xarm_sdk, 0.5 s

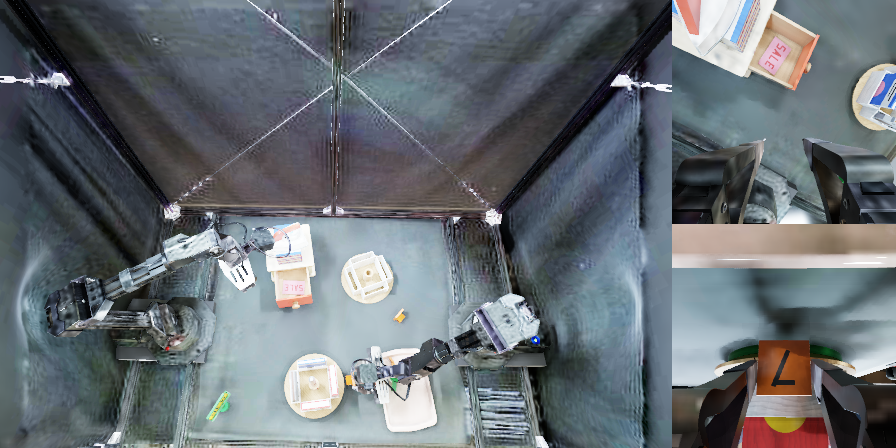R -135 -70 39, -10 76 -64, -99 -13 0, 37. L 93 232 275, -5 -17 -98, -82 -56 13, 33. Camera -224 9 1256, 44 -1 -90, 1 -100 2
right.set_servo_cartesian([-134.6, -69.8, 39.3, -179.8, 49.9, -82.6])
right.set_gripper_position(516)
left.set_servo_cartesian([93.0, 231.7, 274.7, 172.2, -6.5, -55.0])
left.set_gripper_position(459)

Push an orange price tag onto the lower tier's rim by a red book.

right.set_servo_cartesian([-134.7, -69.5, 40.0, -179.9, 50.0, -82.6])
right.set_gripper_position(0)
left.set_servo_cartesian([168.1, 202.4, 297.9, 175.0, -23.2, -60.1])
left.set_gripper_position(472)
